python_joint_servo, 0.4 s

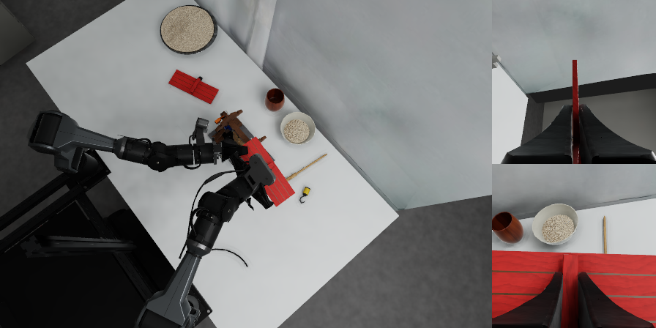R joints 26 90 -81 -24 41 46, 429 -152 295, 75 9 -66, -6 -98 -21, 12. L joints -48 104 -75 -47 -22 -35, 414 -70 299, 83 -55 -12, -1 -21 98, 4. Camera 259 -277 1132, 16 20 -97, 77 -64 0
right.servo_j([0.459, 1.579, -1.416, -0.419, 0.718, 0.804])
right.gripper.move(0.012)
left.servo_j([-0.837, 1.815, -1.306, -0.818, -0.376, -0.608])
left.gripper.move(0.004)

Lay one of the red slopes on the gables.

right.gripper.move(0.028)
left.gripper.move(0.000)
